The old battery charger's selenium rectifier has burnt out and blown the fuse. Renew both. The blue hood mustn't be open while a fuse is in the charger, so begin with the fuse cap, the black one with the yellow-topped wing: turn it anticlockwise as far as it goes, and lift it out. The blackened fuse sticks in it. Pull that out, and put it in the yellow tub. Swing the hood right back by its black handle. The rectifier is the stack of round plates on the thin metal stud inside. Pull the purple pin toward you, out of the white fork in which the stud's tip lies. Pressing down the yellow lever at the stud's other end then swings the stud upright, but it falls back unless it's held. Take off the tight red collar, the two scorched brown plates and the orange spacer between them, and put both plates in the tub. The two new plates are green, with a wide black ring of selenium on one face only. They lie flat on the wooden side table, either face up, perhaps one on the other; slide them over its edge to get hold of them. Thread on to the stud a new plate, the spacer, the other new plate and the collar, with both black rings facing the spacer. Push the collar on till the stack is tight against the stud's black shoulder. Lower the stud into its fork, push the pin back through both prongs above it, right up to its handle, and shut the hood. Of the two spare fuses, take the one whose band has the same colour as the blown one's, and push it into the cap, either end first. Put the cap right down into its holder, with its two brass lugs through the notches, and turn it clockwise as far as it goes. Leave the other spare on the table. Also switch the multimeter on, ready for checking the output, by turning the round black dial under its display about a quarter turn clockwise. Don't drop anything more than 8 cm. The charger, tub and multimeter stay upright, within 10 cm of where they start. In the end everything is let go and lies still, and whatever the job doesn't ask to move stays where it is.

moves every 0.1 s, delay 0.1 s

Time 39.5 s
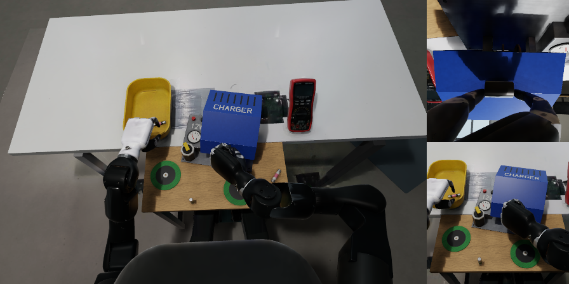C565 R505678333514553584401499517035e583660285 L450687349526584547499452588022e430695257

R506470532506501500500 L512496482511509505500
R505473530505501500500 L510497484510508504500
R506478531504501499490e501476510 L509498485509508505500
R506479534505501499490e501475510 L510497485510510506500
R506481531505501499490 L509497487509509505500
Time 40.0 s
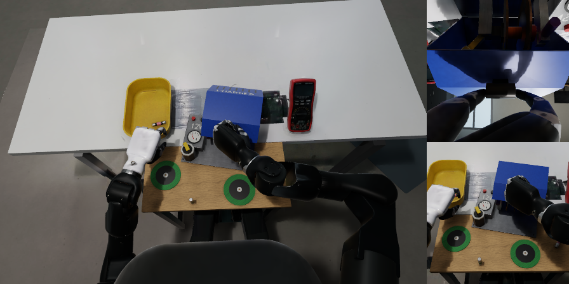C565 R508668347515547587402498517035e584651289 L456685342527578557516438577022e427698248

R504485531504500500490 L508498488508508505500e475496488
R504486535505500500490 L510497488510510506500e471493489
R503488530504500499490 L507497489509509506500
R503492530504500499490 L507498490508508506500
R503493534504500500490 L510497490510509506500
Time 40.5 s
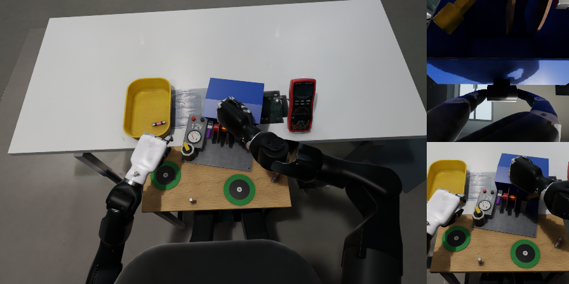C565 R511663362515541590402499518036e583645291 L460684337529571564533430563022e418697243

R502494531504500500490 L509497491509508506500e475489496
R502497531504500500490 L508498491509507506500e472487498
R502500531505500500490 L507497492510507508500
R501500528504500500490 L509496492509507507500
R499499517 L506497495505504504500
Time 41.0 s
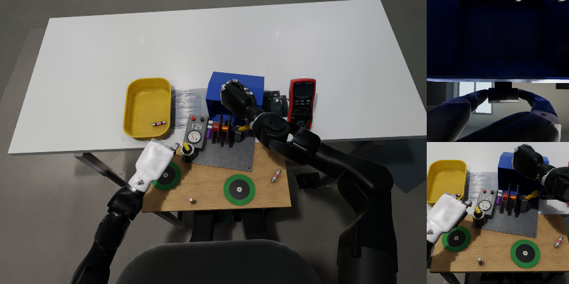C565 R514663377516536592402499517036e579644293 L465682333530564571548426546022e410694241

R497497507 L508496494508505504500e485490502
R496495502 L510495491511506506500e482488502
R496495500 L510497491510506507500
R496495500 L509495494508505505500
R497495500 L507495495506505504500
